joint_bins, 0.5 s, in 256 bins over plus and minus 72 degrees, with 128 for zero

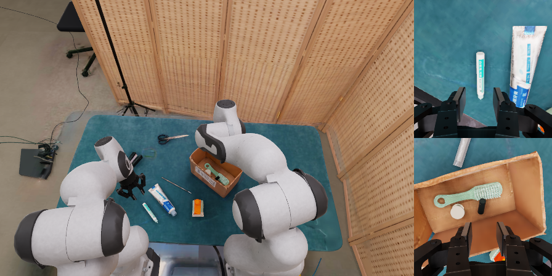R joints -8 -3 23 -136 4 124 21, 434 -125 198, -16 0 -99, -79 -60 13, 28. L joints 22 -18 -17 -163 -21 126 -62, 273 245 131, -27 -24 -93, 65 -76 1, 32. Camera -127 -47 1245, 54 -1 -84, 2 -100 2

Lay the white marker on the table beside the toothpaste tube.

126 127 130 127 128 129 127 85 128 128 128 128 128 128 128 94
